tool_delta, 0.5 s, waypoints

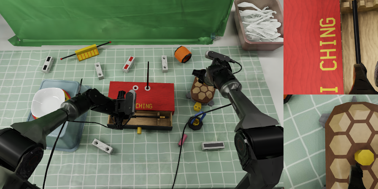R 261 746 439, 15 91 39, 92 1 -39, 38. L -46 774 307, 60 79 10, -5 16 -99, 17. Camera 848, -1 89 45, 100 2 0

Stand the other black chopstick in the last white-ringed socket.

R499500501501500499501 L491504503501497500499
